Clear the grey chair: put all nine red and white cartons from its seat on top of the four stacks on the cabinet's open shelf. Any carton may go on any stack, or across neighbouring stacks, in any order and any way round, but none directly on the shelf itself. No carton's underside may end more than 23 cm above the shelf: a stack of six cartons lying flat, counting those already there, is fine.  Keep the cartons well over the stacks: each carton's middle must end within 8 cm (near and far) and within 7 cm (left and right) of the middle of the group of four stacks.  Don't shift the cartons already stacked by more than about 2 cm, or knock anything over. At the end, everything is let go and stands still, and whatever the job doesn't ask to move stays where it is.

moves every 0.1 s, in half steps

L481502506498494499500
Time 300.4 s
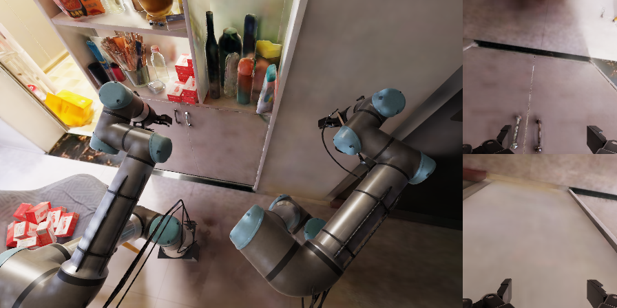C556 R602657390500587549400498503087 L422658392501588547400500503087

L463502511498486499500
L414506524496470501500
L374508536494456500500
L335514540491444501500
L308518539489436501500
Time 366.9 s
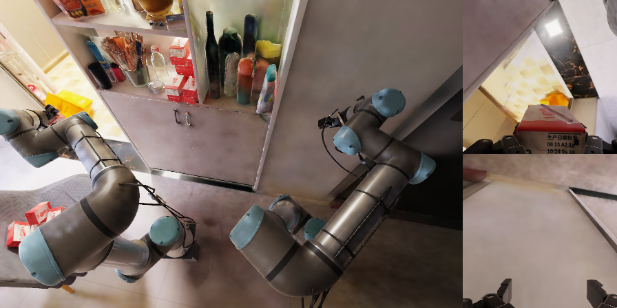C556 R602657390500587549400498503087 L310652398464565567434534433061

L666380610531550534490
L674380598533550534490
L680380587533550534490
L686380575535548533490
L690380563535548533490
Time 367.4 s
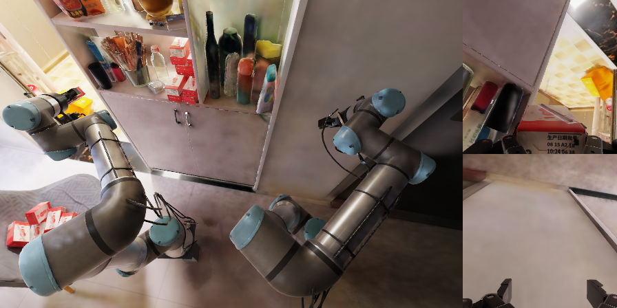C556 R602657390500587549400498503087 L336635413474546585414530458061

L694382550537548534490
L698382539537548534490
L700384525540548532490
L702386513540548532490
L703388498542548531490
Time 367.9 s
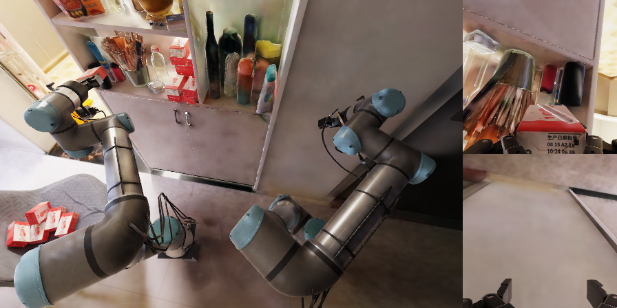C556 R602657390500587549400498503087 L365618419491525596403519486061

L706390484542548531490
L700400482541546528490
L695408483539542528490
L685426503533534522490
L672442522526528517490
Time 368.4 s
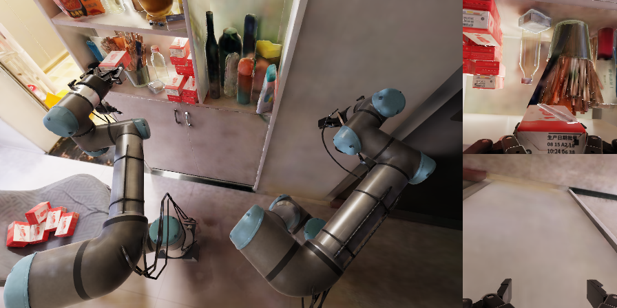C556 R602657390500587549400498503087 L392604418510507599401506509061

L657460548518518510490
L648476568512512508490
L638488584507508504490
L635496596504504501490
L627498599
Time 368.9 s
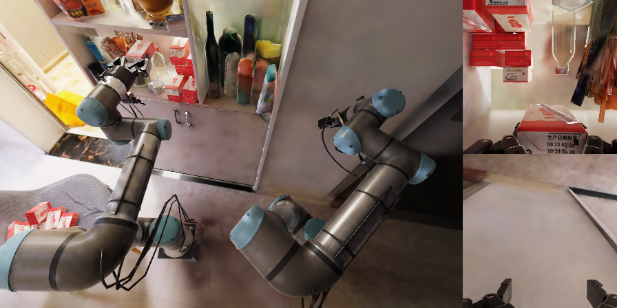C556 R602657390500587549400498503087 L414600427518500598402500518061

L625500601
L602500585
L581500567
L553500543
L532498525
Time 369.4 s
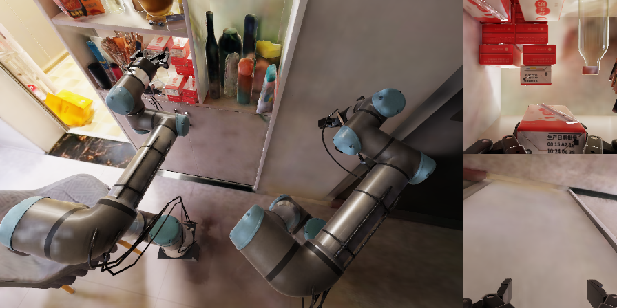C556 R602657390500587549400498503087 L430601441518500598402500518061

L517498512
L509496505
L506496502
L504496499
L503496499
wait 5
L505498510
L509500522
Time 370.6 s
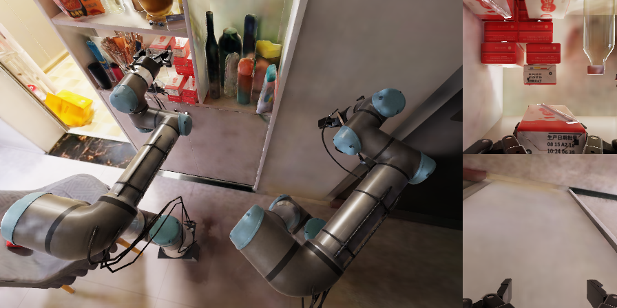C556 R602657390500587549400498503087 L432600442518500598402501518061

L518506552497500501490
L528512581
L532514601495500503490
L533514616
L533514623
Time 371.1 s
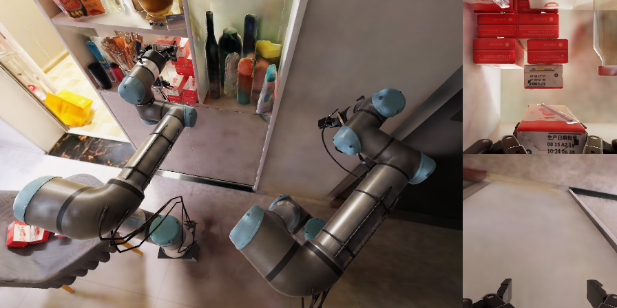C556 R602657390500587549400498503087 L436601454518501598402500518061

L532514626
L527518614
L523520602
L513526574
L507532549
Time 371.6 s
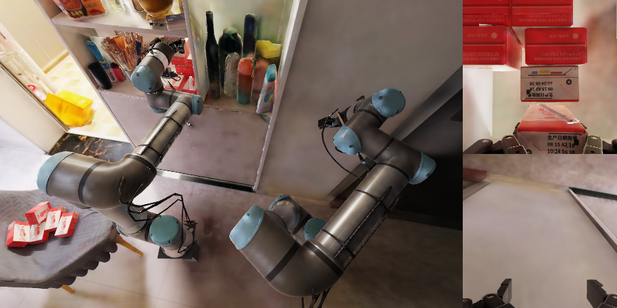C556 R602657390500587549400498503087 L440603469518502598402500518061

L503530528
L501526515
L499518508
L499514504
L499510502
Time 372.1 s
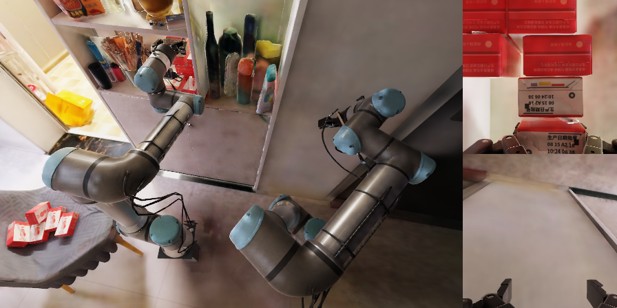C556 R602657390500587549400498503087 L441606472518502598402500518061

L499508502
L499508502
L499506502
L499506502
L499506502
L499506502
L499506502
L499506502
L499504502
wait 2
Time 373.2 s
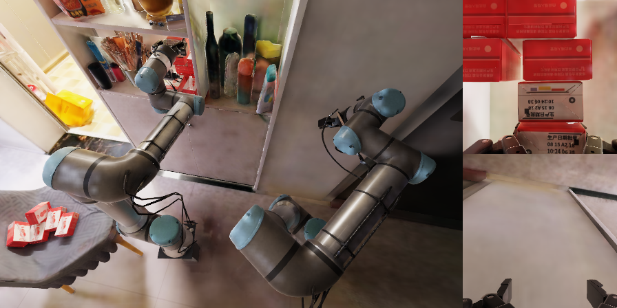C556 R602657390500587549400498503087 L441608472518502598402500518061

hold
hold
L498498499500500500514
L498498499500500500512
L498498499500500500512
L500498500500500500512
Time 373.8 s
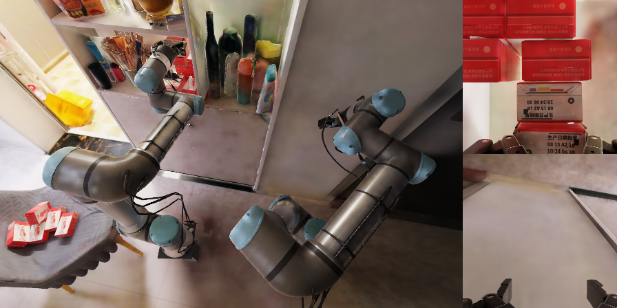C556 R602657390500587549400498503087 L440608472518502598402500518061

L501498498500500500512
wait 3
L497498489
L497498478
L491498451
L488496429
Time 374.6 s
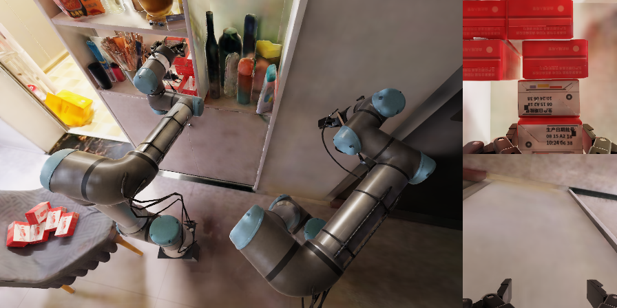C556 R602657390500587549400498503087 L440607470518502598402500518073

L472496396
L457494370
L439494343
L423494325
L409502324497500501500
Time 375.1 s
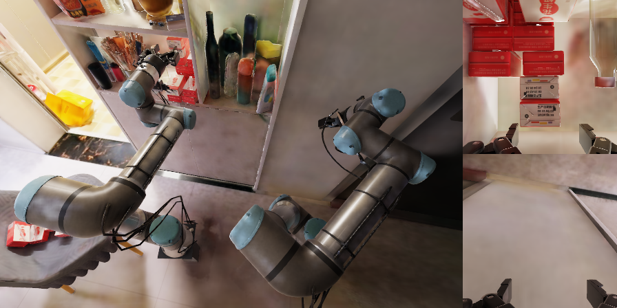C556 R602657390500587549400498503087 L434606453518502598402500518073

L399510329495498503500
L380532365489492509500
L365552400482486515500
L346578442475480523509
L331596475468476527509
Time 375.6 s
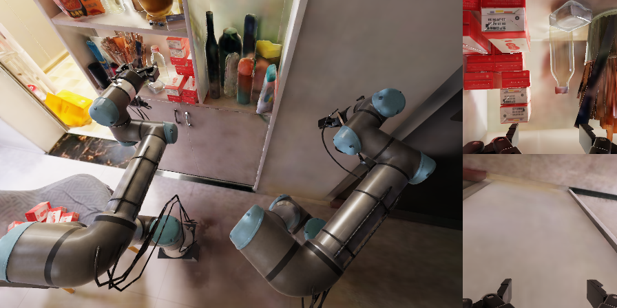C556 R602657390500587549400498503087 L414611431513510599401495513073

L322608491465474530513
L317616498461474529513
L314620495459474528507
L312620488460476527500
L313620478458476524500
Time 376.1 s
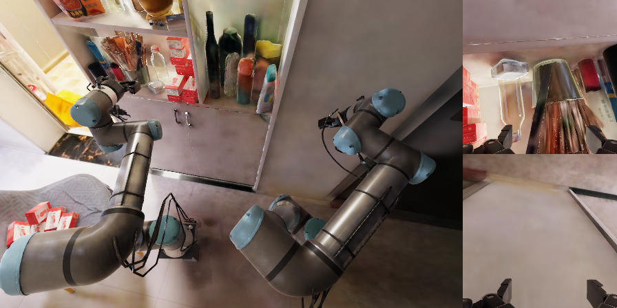C556 R602657390500587549400498503087 L387628430496530595402481502086

L313620467458478520500
L317620454458478518500
L318620444457480515500
L323620430458482513500
L326618421459482509500
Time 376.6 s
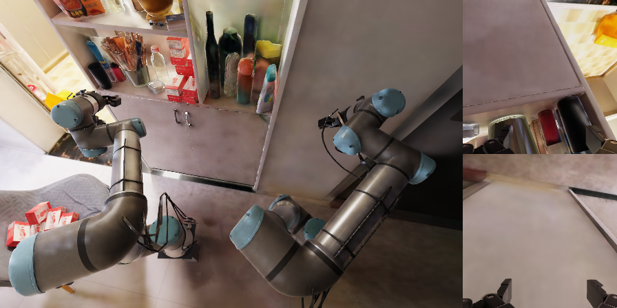C556 R602657390500587549400498503087 L362644424483547587404472497086

L332618410460484508500
L337616401460484506500
L343616391460486501500
L349614382460486499500
L357614372461488496500
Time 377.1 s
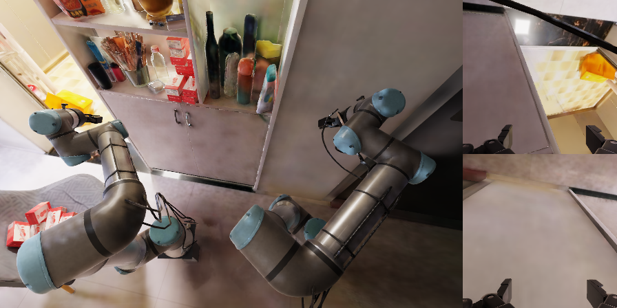C556 R602657390500587549400498503087 L335663408474565572405468495086

L364612364464488494500
L371610356465490492500
L378610348465490491500
L389608341468490487500
L395608334469490485500
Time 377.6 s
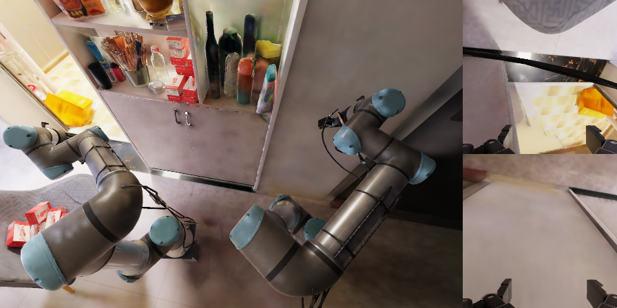C556 R602657390500587549400498503087 L317678389473577558405470495086

L408606328472490484500
L415604324472492482500
L426602317473492480500
L436600314476492477500
L446598309478492476500
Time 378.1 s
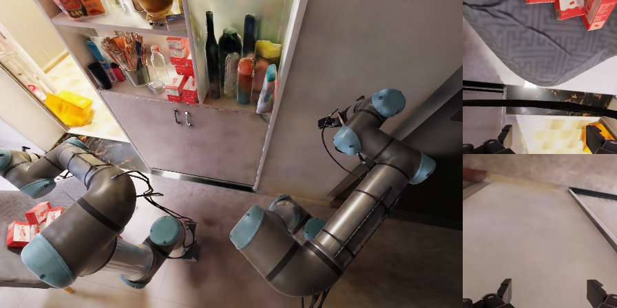C556 R602657390500587549400498503087 L303695360479587544402479495086

L455596306481492475500
L469594302484492473500
L478592301486492472500
L491590299489492471500
L500588298491492470500
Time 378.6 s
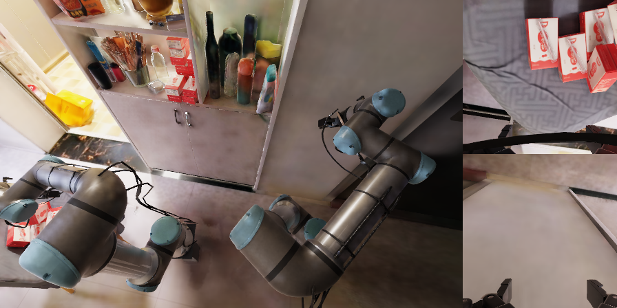C556 R602657390500587549400498503087 L298709330490593535401492492086

L508588300493492470500
L512590306496492469500
L507604340496494473500
L498618373499494478500
L491612419499496485500
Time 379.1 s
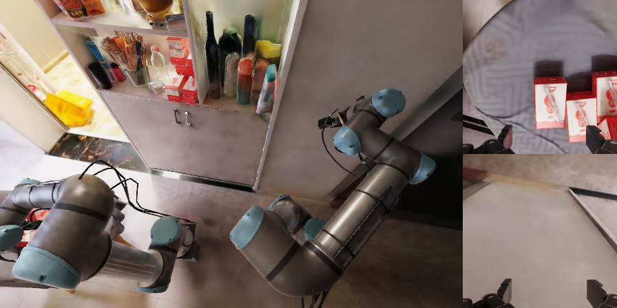C556 R602657390500587549400498503087 L299724304502595532401506488086

L486600453501498492500
L489572477
L493546489
L497526495
L499514497
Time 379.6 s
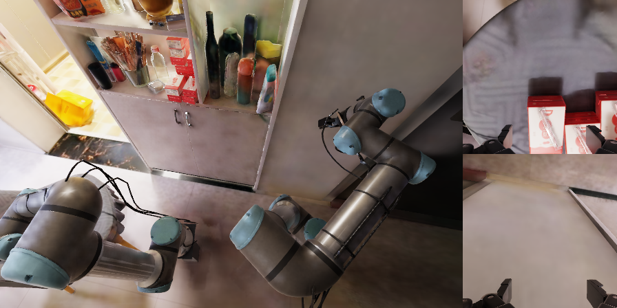C556 R602657390500587549400498503087 L297734300504595532401509488086

L501508498
L500506500
L500504500
L500504500
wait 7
L501516504501500496500
L501532509502500494500
L501564522506498489500
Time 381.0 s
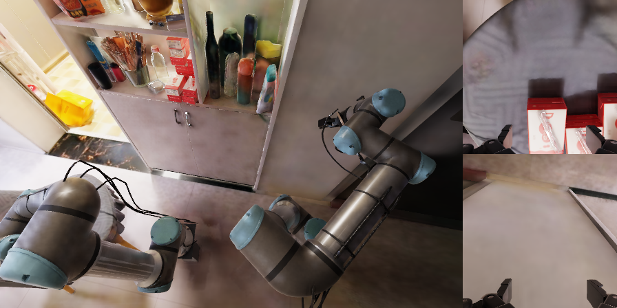C556 R602657390500587549400498503087 L298736300505594533401510488086

L503592530509498486500
L506604538508498488500
L508606540507500492500
L508588534504500495500
L508568528
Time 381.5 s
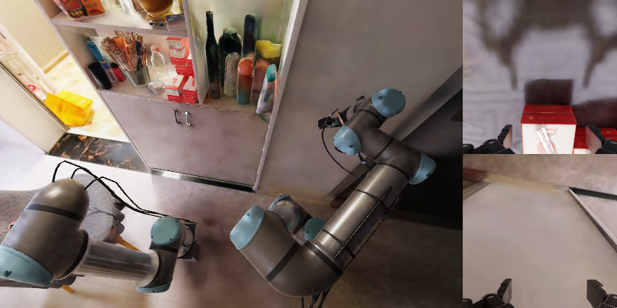C556 R602657390500587549400498503087 L298750305510593536402516487086

L506544519
L504526512
L502514507500500500460
L501508504500500500460
L501504503500500500460
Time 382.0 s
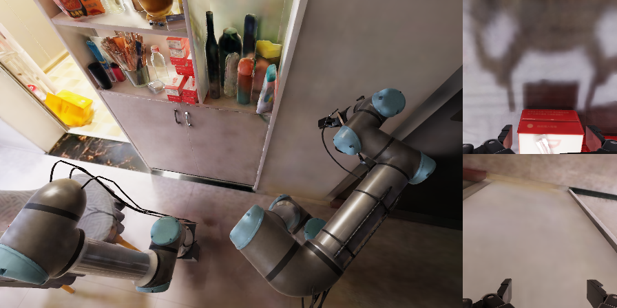C556 R602657390500587549400498503087 L299755307510593536402516487086

hold
L500498500500500500460
L500498500500500500460
L500498500500500500460
L500498500500500500460
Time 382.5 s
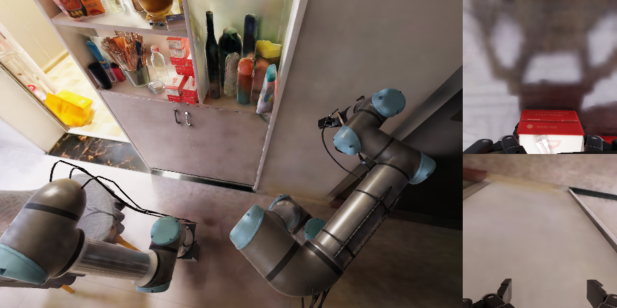C556 R602657390500587549400498503087 L299755307510593537402516487061

L500488500
L500476500
L500446500
L498416499
L496374501
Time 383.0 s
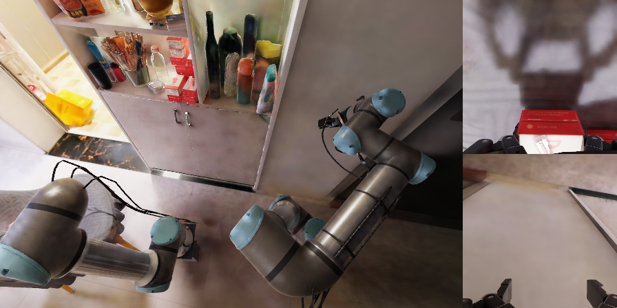C556 R602657390500587549400498503087 L299751307511592537402516487061

L498344499
L499324515499502502490
L503312530
L507322568495506503490
L513334601495508503490
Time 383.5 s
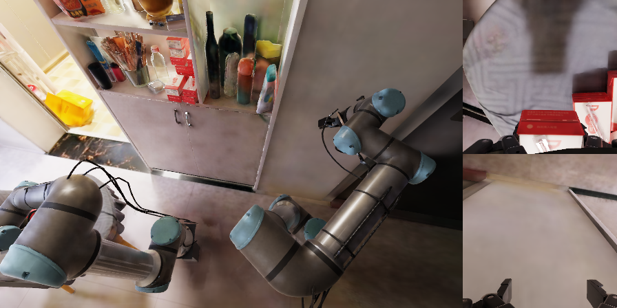C556 R602657390500587549400498503087 L299727310511593536402516488061

L518352637492510504490
L524366662492512504490
L534376676492512506490
L542382685492512506490
L554384685492512506490
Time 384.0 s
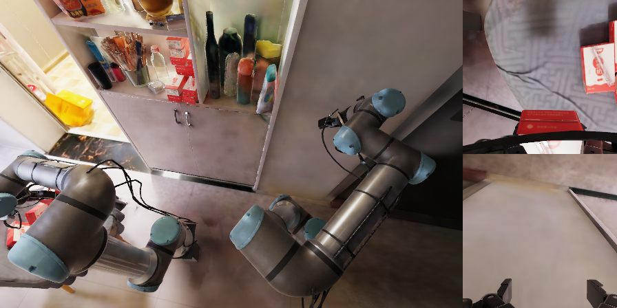C556 R602657390500587549400498503087 L303708334511594531401514493061

L563384685492512506490
L575384681494512506490
L585384676495512509490
L595384671495512509490
L605384666497510509490
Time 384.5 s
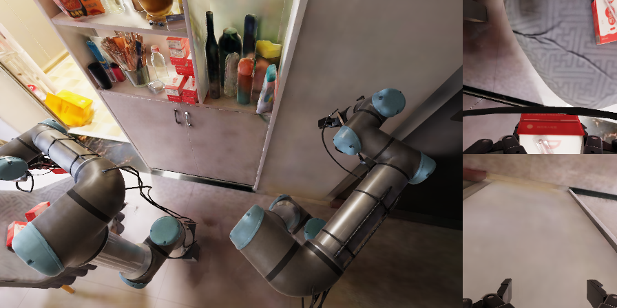C556 R602657390500587549400498503087 L314691361510596527401511499061

L614382658497510508490
L623382651499510508490
L632382643499510508490
L638382635501512509490
L648380625502512507490
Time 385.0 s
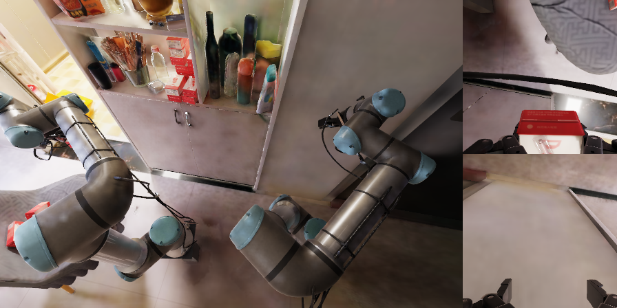C556 R602657390500587549400498503087 L330677383508596526400507503061

L655380617504510508490
L663380607504510508490
L668380598506510508490
L674380585506510506490
L677378576506510506490
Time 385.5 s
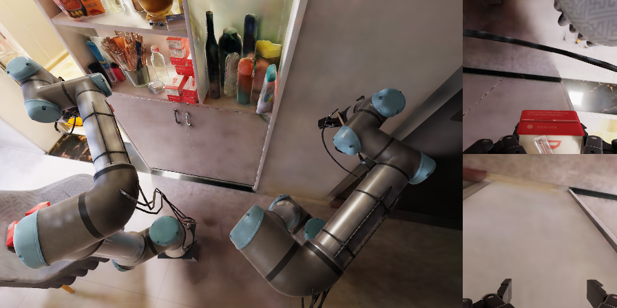C556 R602657390500587549400498503087 L356658401506596527400503509061

L682378563509510505490
L685378551509510503490
L687380539509510503490
L690384530510510501490
L687398527510510501490
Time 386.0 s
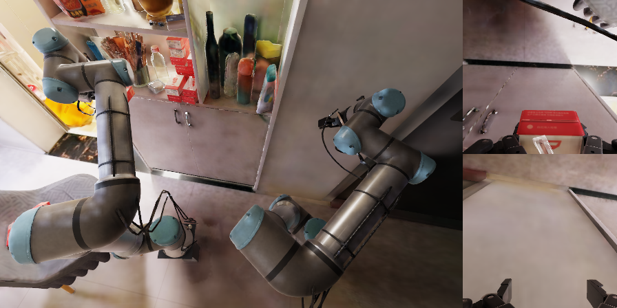C556 R602657390500587549400498503087 L381643409506595530401501514061

L683414527508508501490
L675438531506506502490
L669456535504504501490
L661474541
L654484543
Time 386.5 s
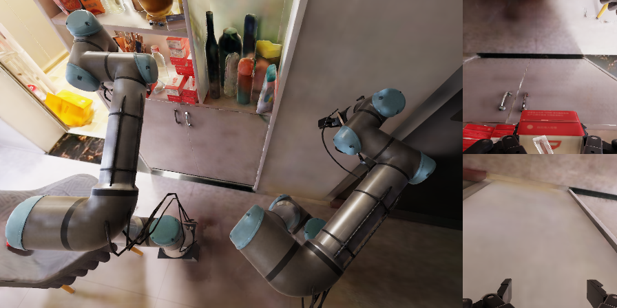C556 R602657390500587549400498503087 L410633416506594533402500518061

L625490535
L598494528
L563496519
L539496511
L520494504
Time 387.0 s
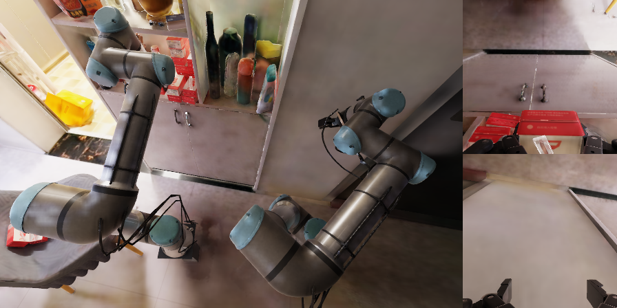C556 R602657390500587549400498503087 L424633420506594533402500518061

L508494501
L503494499
L501494498
L501494498
L499494497
L499496497
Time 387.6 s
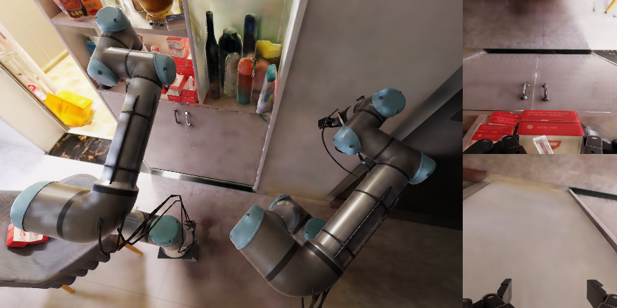C556 R602657390500587549400498503087 L425633420506594533402500518061

L499496497
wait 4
L506502508
L510506520
L523512546
L533518572
L537520592
L536520607
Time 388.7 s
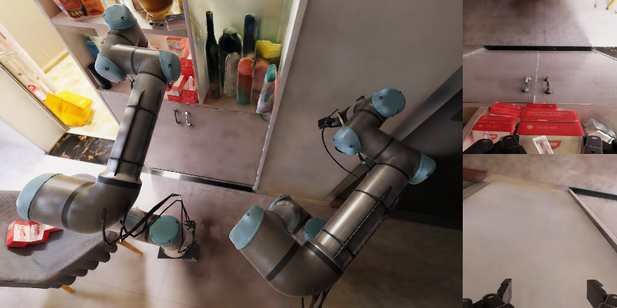C556 R602657390500587549400498503087 L428634427506594534402500518061

L530522601
L525524590
L518528565
L511532544
L506530525
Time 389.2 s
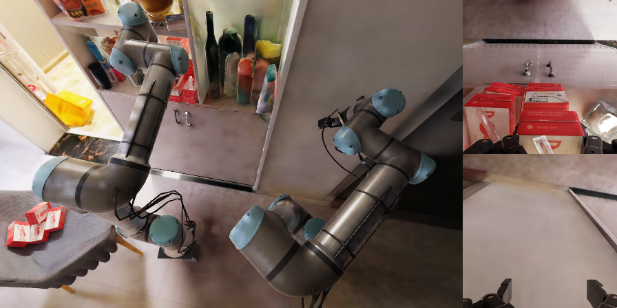C556 R602657390500587549400498503087 L432637439506594534402500518061

L504526514
L502522507
L501514504
L501510504
L501506503
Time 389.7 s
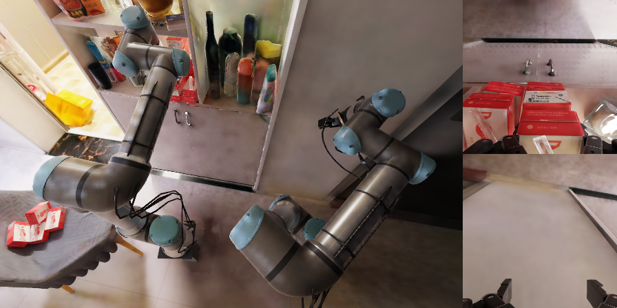C556 R602657390500587549400498503087 L432639440506594534402500518061

L501506503
L499506502
L499506502
L499504502
L499504502
L499504502
L499504502
L499504502
L499504502
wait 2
L500502500500500500514
L500500500500500500512
L500500500500500500512
L500500500500500500512
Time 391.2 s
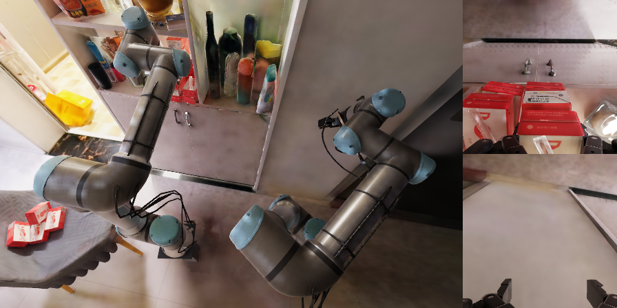C556 R602657390500587549400498503087 L432640441506594534402500518061

L501500498500500500512
hold
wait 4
L499490491
L497484482
L494468462
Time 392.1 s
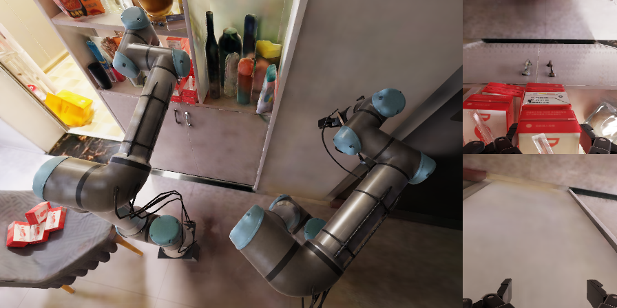C556 R602657390500587549400498503087 L432640440506594533402500518073

L491454444
L460450432
L429452423
L382476437500498500500
L348500451500496500500
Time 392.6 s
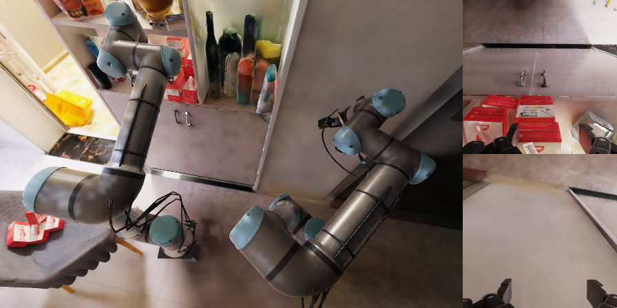C556 R602657390500587549400498503087 L424633430506594534402500518073

L324528471499492502493
L310550487497490503493
L302564493497488503490
L300574494497488503490
L298578487495488503494
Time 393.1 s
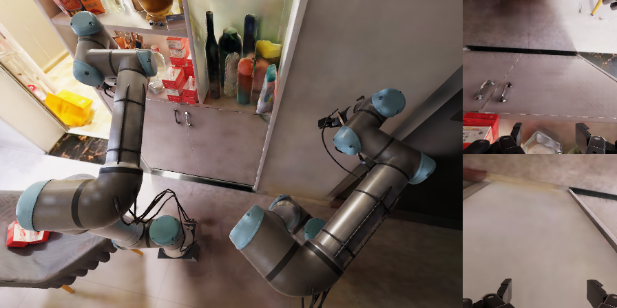C556 R602657390500587549400498503087 L399639428503594533401499513066

L298580481497488501500
L300580469497488501500
L300580461497488501500
L302580449497488501500
L305580441497488501500
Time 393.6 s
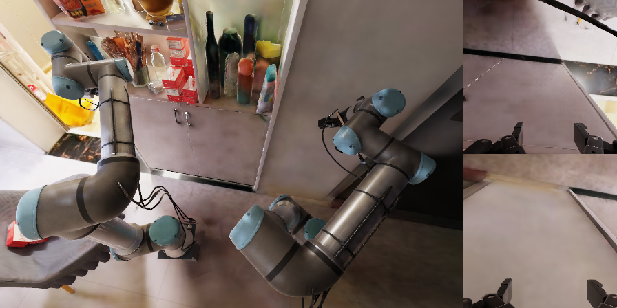C556 R602657390500587549400498503087 L369651424500595532400498507063

L308580430497490501500
L311580422497490501500
L317580411498490499500
L319580404498488499500
L327580394498488499500
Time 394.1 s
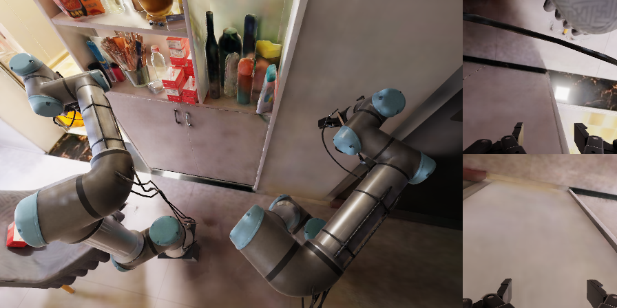C556 R602657390500587549400498503087 L338663411498595531400498501063

L331580387498488499500
L336580378500488500500
L341580371500490500500
L348580363500490500500
L354580356500490500500
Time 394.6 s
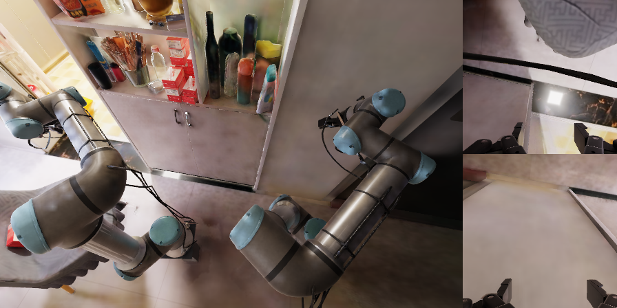C556 R602657390500587549400498503087 L314675393496595530400497495063

L363578349500490500500
L369578343500488500500
L378578335500488500500
L386578331502488501500
L394578325502490501500
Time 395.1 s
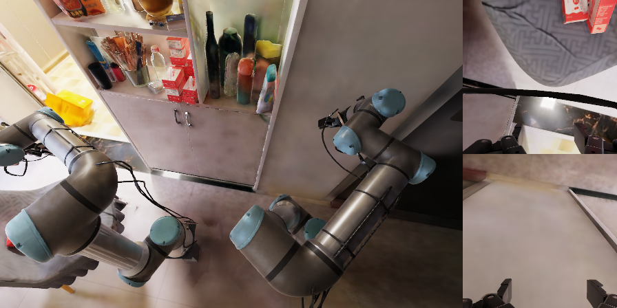C556 R602657390500587549400498503087 L294686369494595530401497489063

L401578322502490501500
L409578318502490501500
L417578314502490501500
L424578310501488503500
L432578306501488503500
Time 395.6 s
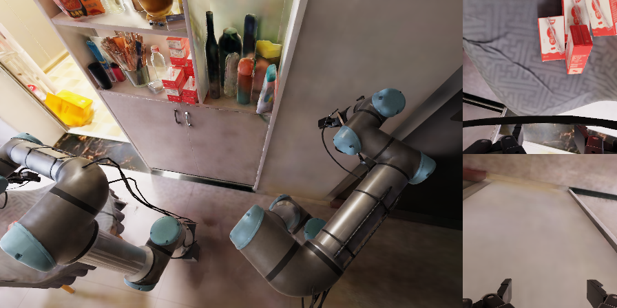C556 R602657390500587549400498503087 L282696345492595531401497484063

L437580308501488503500
L442584312504490501500
L444600346502492501500
L443616380502494501500
L450610422
